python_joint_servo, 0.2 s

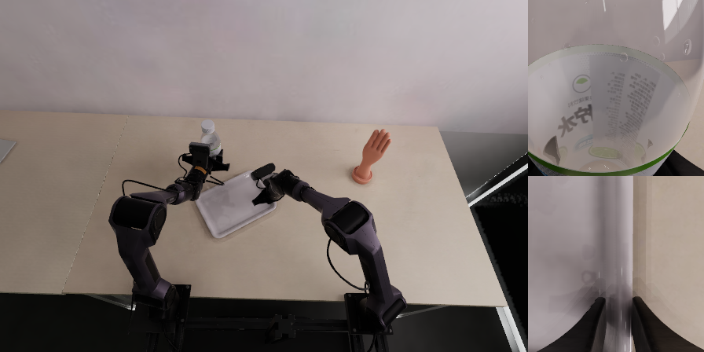R joints 42 131 -90 -1 40 7, 376 9 20, 24 15 -96, 56 -83 1, 19. L joints -12 107 -49 -1 -34 3, 487 225 131, 93 -16 -34, -18 -98 -2, 59. Camera -113 28 951, 53 1 -85, 6 -100 3
right.servo_j([0.725, 2.289, -1.569, -0.015, 0.698, 0.115])
right.gripper.move(0.019)
left.servo_j([-0.215, 1.865, -0.849, -0.015, -0.602, 0.058])
left.gripper.move(0.059)

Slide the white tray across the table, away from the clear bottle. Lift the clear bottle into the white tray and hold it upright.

right.servo_j([0.629, 2.178, -1.370, 0.035, 0.583, -0.007])
right.gripper.move(0.014)
left.servo_j([-0.268, 1.831, -0.796, -0.030, -0.613, 0.150])
left.gripper.move(0.053)
